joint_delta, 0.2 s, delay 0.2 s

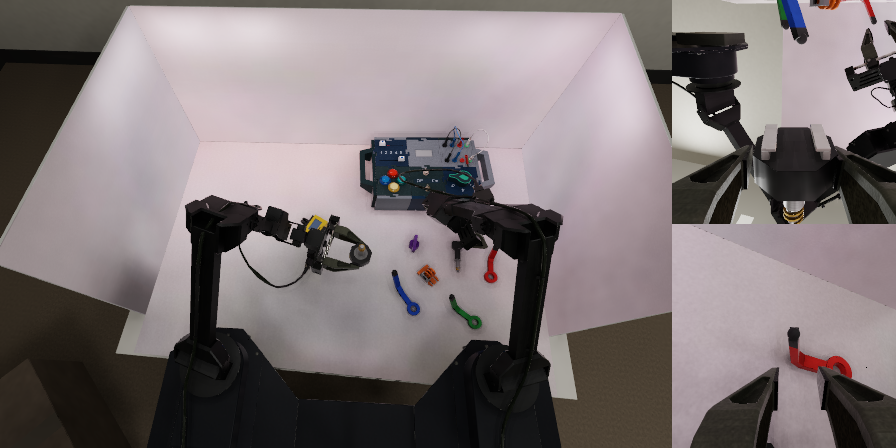R joints 13 39 14 -43 80 118, 340 -343 64, -29 -77 -56, -89 0 45, 25. L joints -18 39 31 89 -88 160, 264 -2 140, -28 -96 -1, 96 -28 -1, 51. Camera -13 37 922, 42 2 -91, 4 -100 -1

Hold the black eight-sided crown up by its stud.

R507482514514486470501 L500499500500499499489
